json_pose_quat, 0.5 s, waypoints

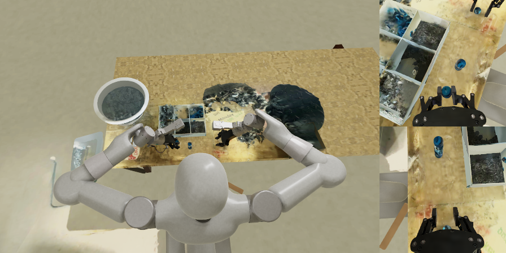R 378 -127 62, 1 57 -82, 100 0 1, 32. L 380 101 80, 25 -51 -82, -90 -44 0, 19. Camera -95 45 1158, 46 -2 -89, -5 -100 -1
{"right": {"position": [0.378, -0.127, 0.062], "rotation": [0.206, -0.676, -0.675, -0.212], "gripper": 0.032}, "left": {"position": [0.380, 0.101, 0.080], "rotation": [0.157, 0.811, -0.503, 0.253], "gripper": 0.019}}

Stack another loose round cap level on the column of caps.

{"right": {"position": [0.379, -0.153, 0.056], "rotation": [0.206, -0.679, -0.673, -0.212], "gripper": 0.033}, "left": {"position": [0.376, 0.085, 0.085], "rotation": [0.174, 0.779, -0.551, 0.243], "gripper": 0.007}}
